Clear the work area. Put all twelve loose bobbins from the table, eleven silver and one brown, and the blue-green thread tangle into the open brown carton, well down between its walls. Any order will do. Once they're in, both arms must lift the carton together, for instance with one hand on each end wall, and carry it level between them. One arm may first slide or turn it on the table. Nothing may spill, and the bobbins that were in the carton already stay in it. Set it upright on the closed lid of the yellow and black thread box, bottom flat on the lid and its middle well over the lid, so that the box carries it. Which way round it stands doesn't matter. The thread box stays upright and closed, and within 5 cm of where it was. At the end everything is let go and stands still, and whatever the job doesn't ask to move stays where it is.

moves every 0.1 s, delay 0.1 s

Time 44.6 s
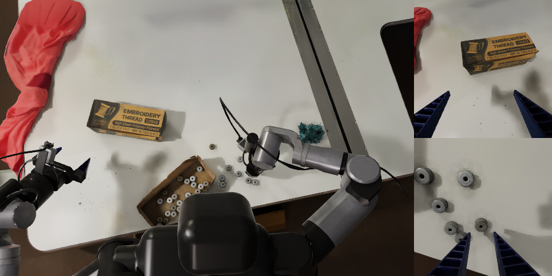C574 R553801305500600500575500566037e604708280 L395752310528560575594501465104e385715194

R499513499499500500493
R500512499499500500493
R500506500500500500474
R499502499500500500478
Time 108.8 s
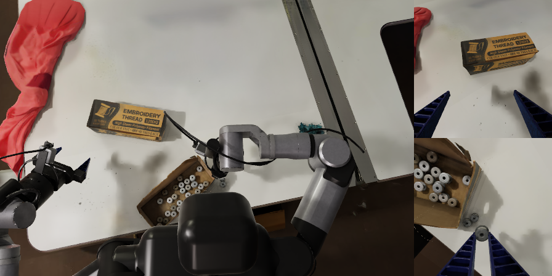C574 R514778303491600504547500588021e579702295 L395752310528560575594501465104e385715194

R466489494499500498490e464500512
R467497492
R466499492499500498490
R467501491499501497490
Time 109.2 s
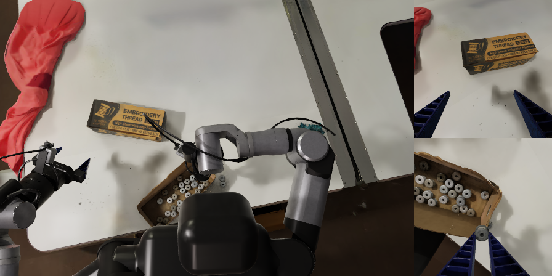C574 R501775299493600503547500588021e566701298 L395752310528560575594501465104e385715194

R467501492499501498490
R470508493499500498490
R472514493499500497490
R480522496499501497490
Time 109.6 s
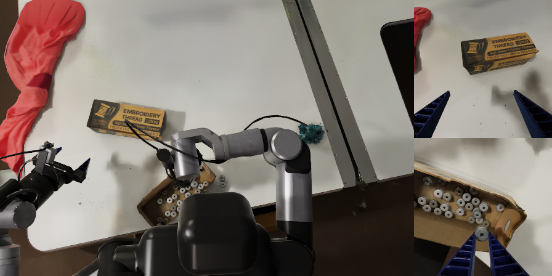C574 R487777294497600501547500588021e550703299 L395752310528560575594501465104e385715194

R488526499499501497490
R496528500
R499527499498500499490
R501524500
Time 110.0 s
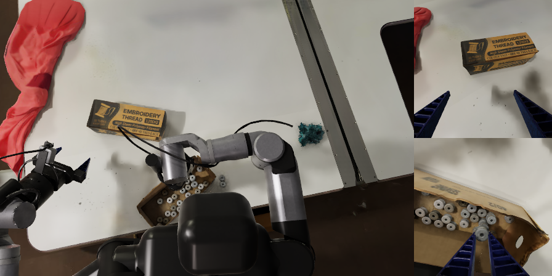C574 R483787294500600500547500588021e543707298 L395752310528560575594501465104e385715194

R501520500
R501513499
R501511499
R500512500
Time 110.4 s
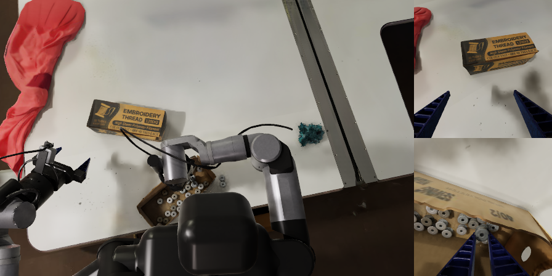C574 R484793294500600500547500588021e543711298 L395752310528560575594501465104e385715194

R501512500
R501507500
R500507500
R500509500
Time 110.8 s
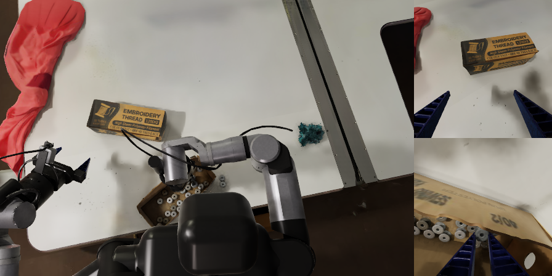C574 R484795294500600499547500588021e543712298 L395752310528560575594501465104e385715194

R501510499e498501500
R501507500e498499500
R501501501501500499514
R500498501500500499512
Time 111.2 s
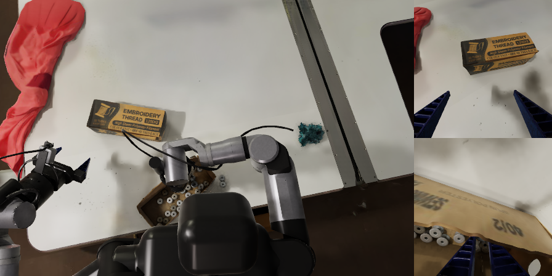C574 R484798294500600500547500588023e542712298 L395752310528560575594501465104e385715194

R500499500500500500508
hold
hold
hold
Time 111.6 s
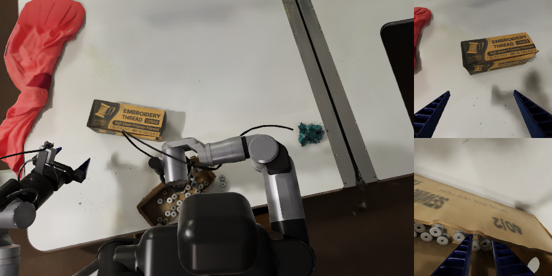C574 R484797293501600499547500588031e542711298 L395752310528560575594501465104e385715194

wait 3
R500487500
R500474500
R499456501502504502500
R500445501504508504500
